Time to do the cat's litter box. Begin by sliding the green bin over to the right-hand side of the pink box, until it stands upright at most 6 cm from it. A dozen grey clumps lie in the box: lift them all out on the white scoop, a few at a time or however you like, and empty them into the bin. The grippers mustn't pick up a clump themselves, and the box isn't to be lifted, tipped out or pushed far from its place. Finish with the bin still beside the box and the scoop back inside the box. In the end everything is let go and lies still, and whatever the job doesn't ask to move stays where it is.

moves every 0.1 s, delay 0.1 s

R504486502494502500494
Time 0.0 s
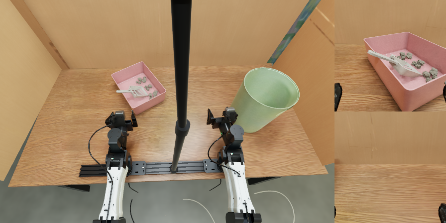C559 R563677363484504599599506516094 L441679358492505600600499508093

R507473505488505499494
R511450507485507498488
R515430509488509497490
R517427510487510497487
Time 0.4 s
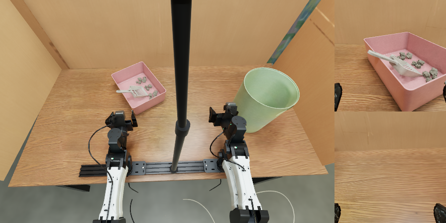C559 R564673364487525596599509511083 L441679358492505600600499508093

R518428511487511496491
R519429512487511495487
R521430512487511495491
R526437512486510495489
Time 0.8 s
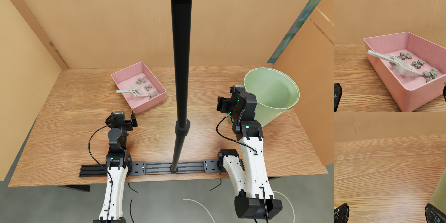C559 R569655367497548587600508500066 L441679358492505600600499508093

R529443513486509496492
R533458513488507496492
R531469513491503497495
R526480510492501497500
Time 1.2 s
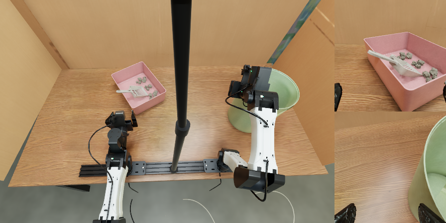C559 R579643371508568573599504486055 L441679358492505600600499508093

R516481508496498498500
R512485507499497498500
R511488505500497499500
R509490505500497499500
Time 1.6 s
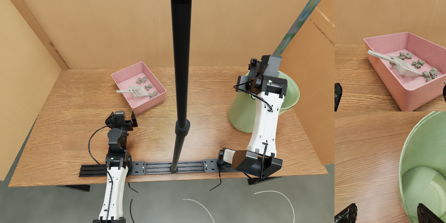C559 R586642373510575565599502483054 L441679358492505600600499508093

R507491505500497499500
R506491504500497499500
R507490504
R507490504501498499500
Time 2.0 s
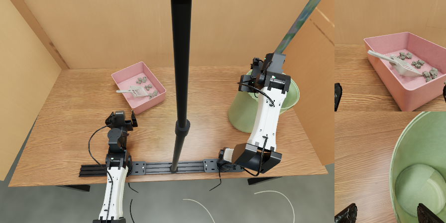C559 R589643374509578562599501484054 L441679358492505600600499508093

R506490504
R503489504502498499500
R501489503503498499500
R500488502503498499500
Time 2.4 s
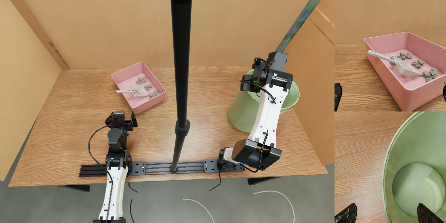C559 R591644375509579561599501484054 L441679358492505600600499508093

R500488502503498499500
R500488502503498499500
R500488502503499499500
R500491502
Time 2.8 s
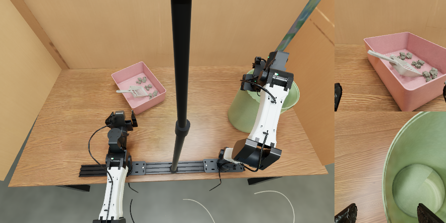C559 R591643375509578561599501485054 L441679358492505600600499508093

R500495501
R500498500
hold
hold
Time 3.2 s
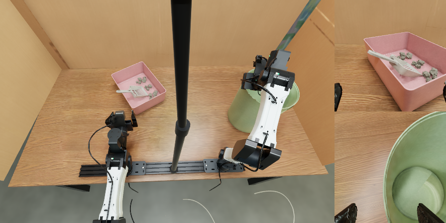C559 R591641375509577563599500486054 L441679358492505600600499508093

R501511510
R502522519
R502535525
R500547525495501502500
R499537515495501502500
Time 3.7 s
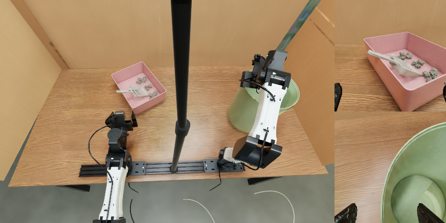C559 R592646383508575566599500488054 L441679358492505600600499508093

R500531510496502502500
R500526509498502501500
R499522506497502501500
R499520502496502501500
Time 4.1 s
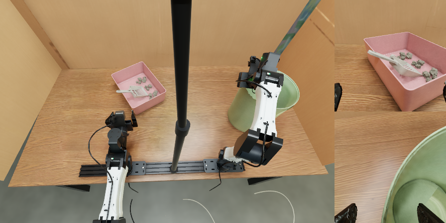C559 R592651387507575566599501488054 L441679358492505600600499508093

R499515500497503501500
R499513499497503500500
R499513498497502500500
R499512498497502500500
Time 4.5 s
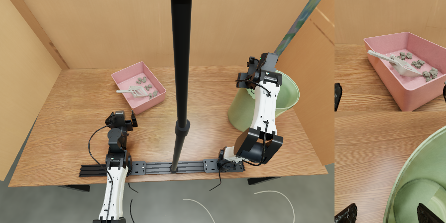C559 R592653388507576565599501487054 L441679358492505600600499508093

R500509498498502500460
R500504499499501500460
R500502500499501500468
R500500500500500500486
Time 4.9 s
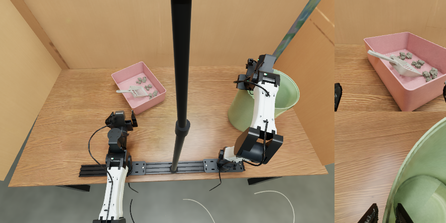C559 R592655387509577563599501485011 L441679358492505600600499508093

R499500500500500500495
R499500500500499500495
R498500500500499500495
R496497501501498502495
R493493502502498505495
R479492506502494504495
R465491510502490504495
R467491509502490505495
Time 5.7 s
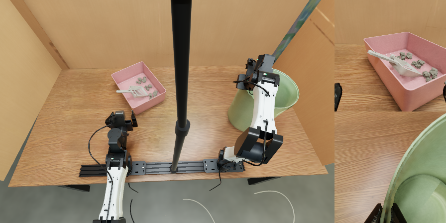C559 R590655388508577563599501487006 L441679358492505600600499508093

R465491510502490504495
R463491512502490503495
R462491512502489502495
R460491513502488502495
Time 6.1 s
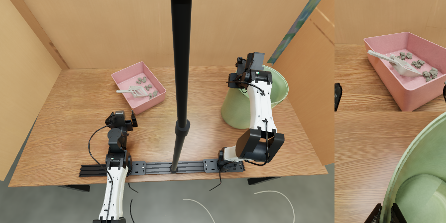C559 R579655390499578563600502498006 L441679358492505600600499508093

R459491514502488502495
R462491514502489502495
R460491515502489502495 L497498506499504501500
R459491516502488502495 L494496512497509501500
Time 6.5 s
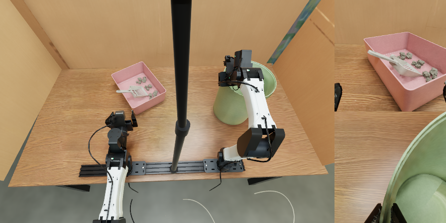C559 R565655393491578562599502512006 L440678358492505600600499508093

R461491515502488502495 L497497513496512502500
R460491516503488503495 L504491515496519503491
R458491516503487502495 L506479518499524504491
R460491515502487502495 L505478518500523504500
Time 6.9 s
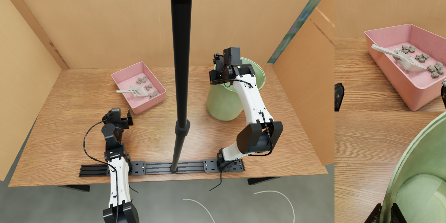C559 R555655396485578561598501522006 L435681363497513599600499504087

R458491516502486502495 L507481518500525504495
R457491516502485502495 L506480519500525505495
R459492514502486502495 L504479518501523505500
R457492514502484502495 L502479518502523506494
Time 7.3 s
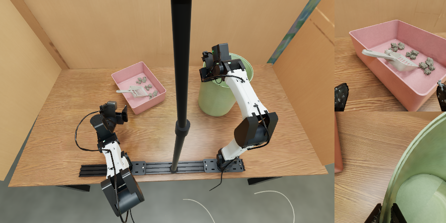C559 R541655401477578558594502535006 L433680370518521596598497483081

R456492515502483502495 L499482519502523506494
R459492515502484502495 L497481518503520507500
R458492514502483502495 L496484519503520507495
R456492514502483501495 L494485520502521507495
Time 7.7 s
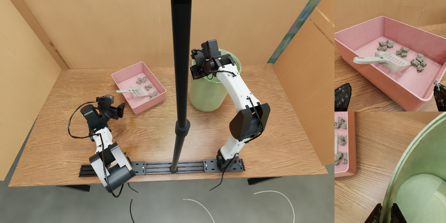C559 R530655405470578555589502545006 L431679375533526591594496467074

R459492513502483501495 L493486519503519507500
R457492514502482501495 L491486520506520508495
R456492514502481502495 L490488522506521508495
R460493514503483502495 L489489521506519508500
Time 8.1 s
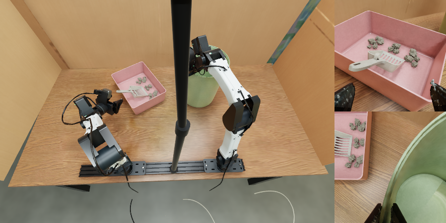C559 R518655409463579550582502557006 L429680382549532581587492451067

R457493514503481502495 L487491524508520509495
R457493514502481502495 L485493527508521509495
R465493512502484502495 L486493524510518509500
R471494509503486502495 L485495524512517510495
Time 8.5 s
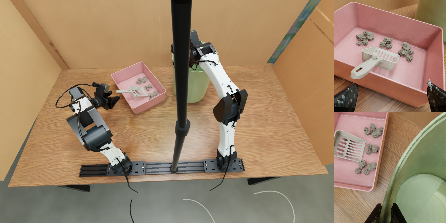C559 R507655414456579544573503568006 L425682388563538568576487436062

R478494506503489502495 L486495523510517508495
R481494506503490502495 L486498525510516507500
R485494504503491502495 L489498520511513507500
R489494502503493501495 L491497517511511506500
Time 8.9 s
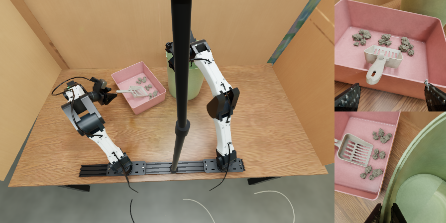C559 R501655416452578540568503574006 L421684394572540557566489426057

R492494500502494501495 L492496516509509505500
R493494500502495501495 L492499516508508504500
R494494500503496502495 L493501513506507503500
R494494500503496502495 L495500511505506503500
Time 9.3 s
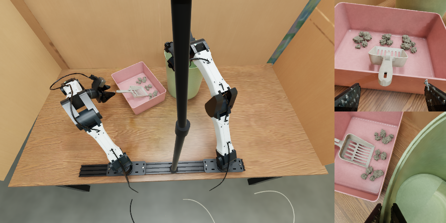C559 R500655417452578539566503575006 L418684398575541552560492420057

R494498500502496501495 L497498508505504503500
R495500501502496499495 L499497507505503502500
R497502503502497499495 L500497505504502501500
R498502503 L500497505504501501500
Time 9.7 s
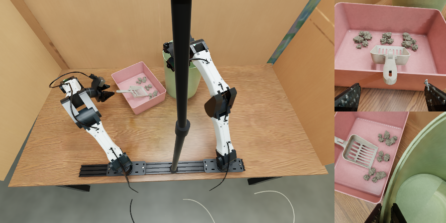C559 R498655416450578538563503577006 L417685399576541550557495418057

R499502503 L500498505503501500500
R499502503 L501498504
R499502503 L501498504
R499502503 L501498503
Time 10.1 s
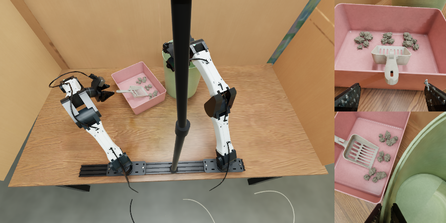C559 R498655416449578538562503578006 L417685399576541550557496418057

R499502503 L501497503
R500502503 L501497502
R500502503 L501498501
R501502503
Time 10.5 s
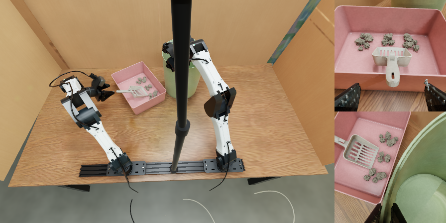C559 R498655416449578538562503578006 L417684400576541550556497417057

R501502503
R501502503
R501502502
R501502502
R501502502
R501502502
R501502502
R501502502500500499540 L507510504500501501500
R501502501500500499540 L515519509
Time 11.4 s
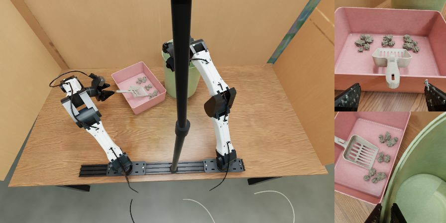C559 R497655417449577539562501579013 L417684400576540551556499417057

R502502497498501499532 L523527509498501500500
R502497495498503501508 L527529507495500498500
R511486488499503502500 L521522504494499498500
R520477481500503504500 L516516502494499498500
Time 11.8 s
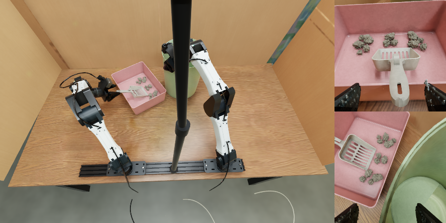C559 R497656418450577539560499580050 L424693405577540550553504415057

R520476480499503504500 L509510500495498499500
R524466478501502506500 L505507498495498500500
R527458476503502507500 L502504496495498500500
R526456474504501508500 L500502496497498500500
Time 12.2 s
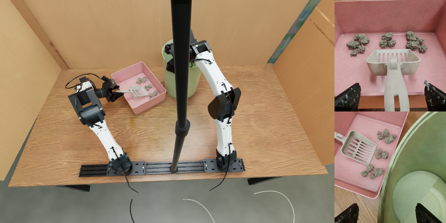C559 R502654414450577539561500579050 L427696407577540549553502415057

R526457469506505508500 L500502496497499501500
R526464463505508508500 L500502496
R529471459503511507500 L500501496
R533477460503515507500 L500500497
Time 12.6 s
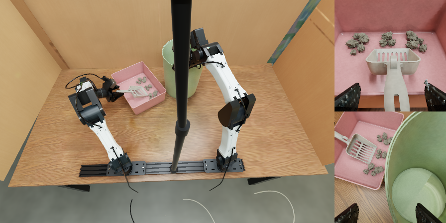C559 R509646406448572545564499577050 L427696406577541549554501416057

R536484462503518506500 L500499497
R537490462501520505500 L500498498
R538494464501521504500 L500496499
R539496465502522504500 L500496499
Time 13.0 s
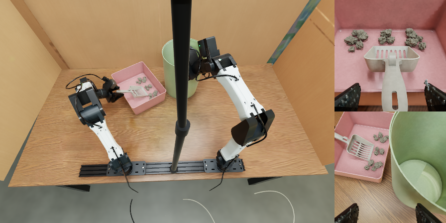C559 R518642394451568554573498568051 L427697406577542549554499416057

R539498467502522504500 L500496499
R539500467502522504500 L500496500501500500460
R539502467503522504500 L500497500501500500460
R539503468503522504500 L500498500501500500464
